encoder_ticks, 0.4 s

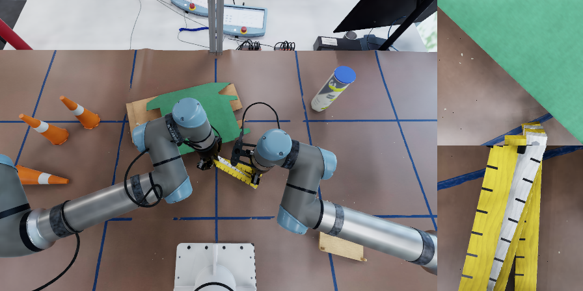R joints 26 -62 100 -87 106 -2, 371 -156 28, 1 -1 -100, 96 -29 1, 22. L joints -30 -137 -82 -104 -121 -134, 403 -2 55, -13 -20 -97, 87 -50 -1, 21. Camera 188 -8 796, 35 -1 -94, -2 -100 1
2340,1342,3189,1062,3254,2023,22,1709,495,1119,866,670,527,21

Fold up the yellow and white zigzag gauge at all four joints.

2349,1340,3185,1073,3269,2047,0,1708,493,1118,864,671,527,0
